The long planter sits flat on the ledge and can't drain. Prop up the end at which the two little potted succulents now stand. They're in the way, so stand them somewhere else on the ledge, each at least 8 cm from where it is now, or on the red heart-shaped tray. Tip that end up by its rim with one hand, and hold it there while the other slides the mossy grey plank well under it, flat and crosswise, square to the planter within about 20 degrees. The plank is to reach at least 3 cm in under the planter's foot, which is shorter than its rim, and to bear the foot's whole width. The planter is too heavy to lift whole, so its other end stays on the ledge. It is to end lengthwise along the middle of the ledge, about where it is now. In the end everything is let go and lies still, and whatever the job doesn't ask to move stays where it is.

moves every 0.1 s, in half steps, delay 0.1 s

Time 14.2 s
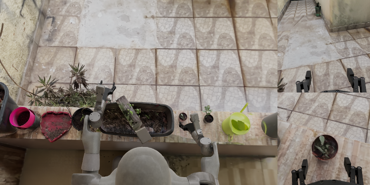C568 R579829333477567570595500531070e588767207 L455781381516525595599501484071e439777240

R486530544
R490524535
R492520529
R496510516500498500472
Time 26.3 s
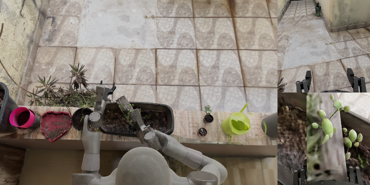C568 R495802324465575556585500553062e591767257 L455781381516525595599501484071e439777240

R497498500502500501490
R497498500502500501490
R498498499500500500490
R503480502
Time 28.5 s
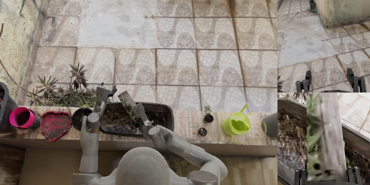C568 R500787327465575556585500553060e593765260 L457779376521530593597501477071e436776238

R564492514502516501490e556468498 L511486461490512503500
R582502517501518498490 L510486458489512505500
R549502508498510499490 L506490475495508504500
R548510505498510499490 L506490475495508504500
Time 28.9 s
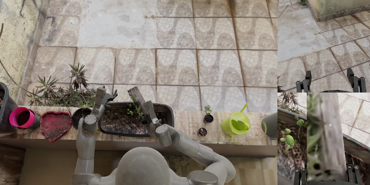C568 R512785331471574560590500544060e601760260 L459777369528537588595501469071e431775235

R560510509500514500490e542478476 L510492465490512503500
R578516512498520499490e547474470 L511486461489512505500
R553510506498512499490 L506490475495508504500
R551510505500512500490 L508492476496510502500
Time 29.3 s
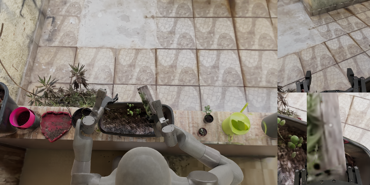C568 R523786332477574563594500535060e608757256 L461775362533543584593502462071e427774234

R563512506500516500490 L510496465492512504500
R579516507498518499490 L511494461491514506500
R551512505498512499490 L508496476495510504500
R553512501498512499490 L505498476495508504500
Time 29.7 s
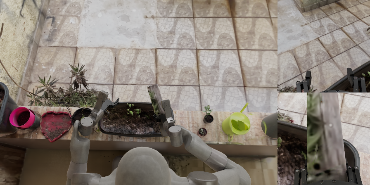C568 R535788334483574565597500525060e614753250 L464774356539548578589502455071e422772233

R563512501499514502490 L512500467492512504500
R579516500498518499490 L513498462492514504500
R553512499498512499490e517486470 L506498477496510502500
R551514495498510499490 L506500477496510505500e466480495
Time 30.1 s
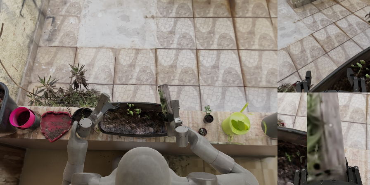C568 R547790335490574566599500515060e619747245 L466774350544553573585501447071e417769232

R563516491500512500490 L511504468494514505500e459476495
R579518490498514499490 L513506462494516505500
R553514491497510498490 L509504474495510504500
R551516490500510497490 L506504477496510505500
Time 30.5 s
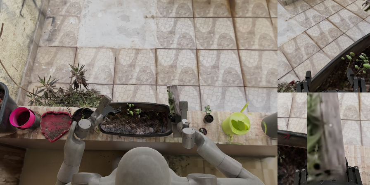C568 R558792334495574567600501508060e624741239 L468775344549557566580501440071e411765231

R563520488500514500490 L511506471496514505500
R578524485498516499490 L516508465496516505500
R553520489497510498490 L510508475496510502500e471476499
R538536481497510498490 L510508475495512504500e467474501
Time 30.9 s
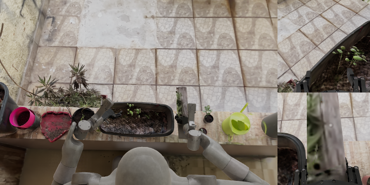C568 R569795332500574568600501499060e628734235 L470776339553560561575502433071e407762230

R533552472498514499490 L511512471495516506500
R535568461497516498490 L516512465495518506500
R520546472496510499490 L509508477498510503500
R505546472497508500490 L509508477498510503500
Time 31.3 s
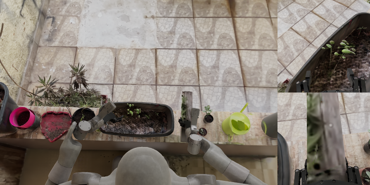C568 R575803328507574567599500490060e628733232 L472778333556563554568502426071e401757231

R499556470500510500490 L514510471496514505500
R494576456496510502490 L515512466495518506500e469468505
R495552469496506502490 L509508477498512503500e475474504
R491550471497508500490e476538475 L509510477498510503500
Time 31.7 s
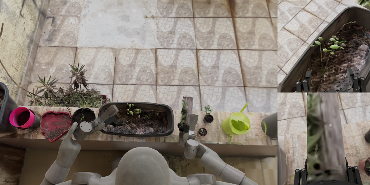C568 R575813322511574567599500484060e626739229 L475779328559566547561502420071e397753231

R487558471500510500490e467552471 L515512469496514505500
R480572459496512502490 L520514462495518506500
R472568460496514502490 L520514462495518506500
R460564466496514502490 L524514460495520506500
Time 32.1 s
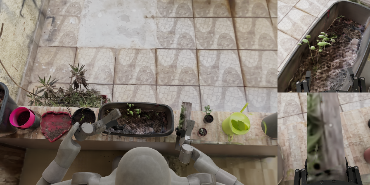C568 R573824317516573566597499477060e620747224 L478782322561569539552502415071e394750232

R458554472498512503490 L522512466495518506500e482478519
R462554480499510502490 L528514461497520508500
R463558486500508500490 L534518453496524509500
R473552490e455536484 L543522447496526509500
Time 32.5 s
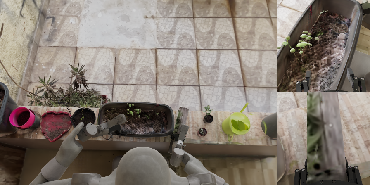C568 R566835312521574564595500470060e611757222 L483785314562573528540501408071e391746236

R488538496e469522485 L546524450497526510500
R501522496 L531512468498516506500
R501510496497500500514 L534510470498514503500
R501504498500500500512 L545518461497520508500
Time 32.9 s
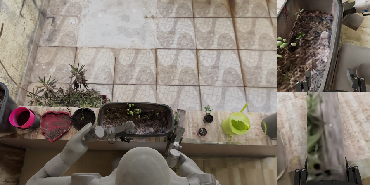C568 R563841312521574564595500469061e605761221 L490789305561577517526501403071e392747242

R501504498500500500510 L539514466498516506500
R504480488 L538510471499514504500
R504460481 L541516468500516507500
R506458482e509486474 L542514466499516504500
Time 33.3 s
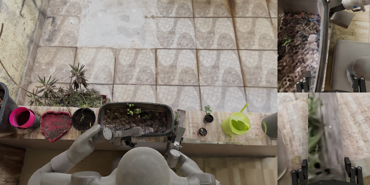C568 R563838311521574564595500469070e606760220 L498793299558581510515501401071e395750248

R514470488e506486475 L533510475499512504500
R520480490 L524508480498510503500e511502530
R521484495 L521506485499508502500e507500527
R518486498 L514508491500506503500
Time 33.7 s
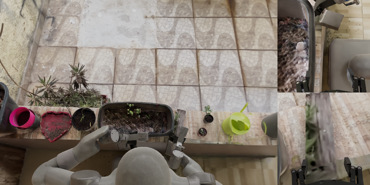C568 R566831310521574564595500468070e609757216 L504795294557582504507500400071e398752254

R516490499 L511506491500506503500
R514492498 L510504493
R512492497e499494484 L510504493499504502500
R512490497e498494482 L510506490
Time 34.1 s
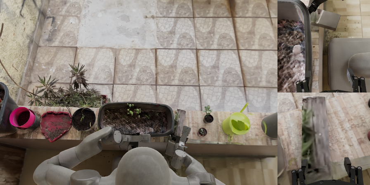C568 R569828310521574564595500469070e611755216 L506796292556583502503500400071e400752257

R509492494 L509504491500504503500
R506498495 L506504495
R505500496 L504500498
R502502497
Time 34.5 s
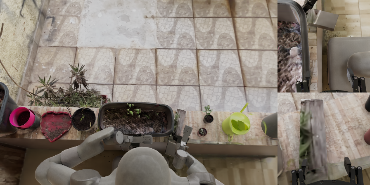C568 R570827310521574564595500469070e612753214 L507797291555584501501501400071e401753259

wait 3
R509490509497484500500 L519508494499510502500
R516476519496468499500 L538516488499518504500
R528464525498462496500 L548518488503522507500
R527466524497460498500 L547518487503522507500
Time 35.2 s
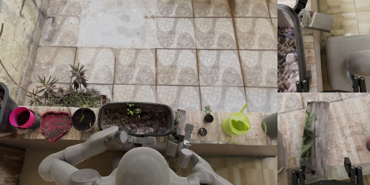C568 R571824312511575565598501483070e618746217 L512799289552585497493500400071e405754264

R526466522495460496500 L547518487501522506500
R526466522496462495500 L547520487501522506500
R522470521496462495500 L545518488504522505500
R519472518496460495500 L543518489504522505500
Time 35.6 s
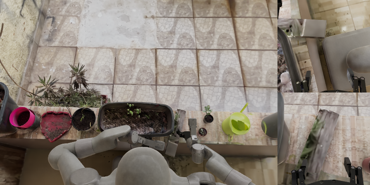C568 R574818316492577563599501511070e629729224 L521803286547587490478500402071e414755275

R518474520497462493500 L537518490504522505500
R516476519496462492500 L535518493506522505500
R510476520497462493500 L531518495509522504500
R511474523497462493500 L528516495508522503500
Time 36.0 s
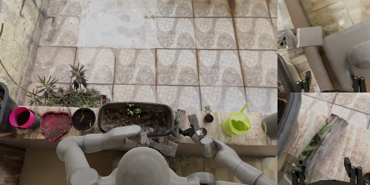C568 R575813319477580556592500539070e633715230 L529807284542590486463503407071e423754283

R508476520497462493500 L525516496508522503500
R505474524500464493500 L523516499509520504500
R502476521497464493500 L521516498509520504500
R499476522496464495500 L520514500510522503500
